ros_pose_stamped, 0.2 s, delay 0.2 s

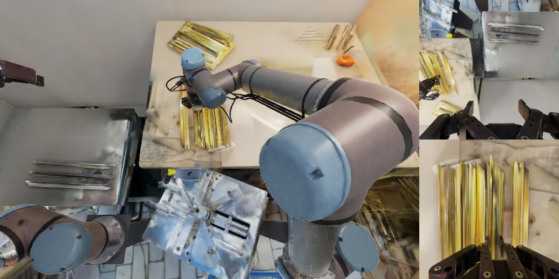R 535 51 51, 4 0 -100, -8 100 -1, 21. L 369 447 423, 46 0 -89, -1 100 0, 88. Camera 72 9 764, 40 -2 -92, -1 -100 1
right_pose: {position: {x: 0.5347, y: 0.0510, z: 0.0514}, orientation: {x: -0.038, y: 0.999, z: -0.002, w: 0.022}}
right_gripper: {position: 0.0215}
left_pose: {position: {x: 0.3689, y: 0.4469, z: 0.4229}, orientation: {x: -0.003, y: 0.972, z: -0.001, w: 0.234}}
left_gripper: {position: 0.0876}

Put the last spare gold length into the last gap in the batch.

right_pose: {position: {x: 0.5323, y: 0.0591, z: 0.0507}, orientation: {x: -0.038, y: 0.999, z: -0.002, w: 0.022}}
right_gripper: {position: 0.0004}
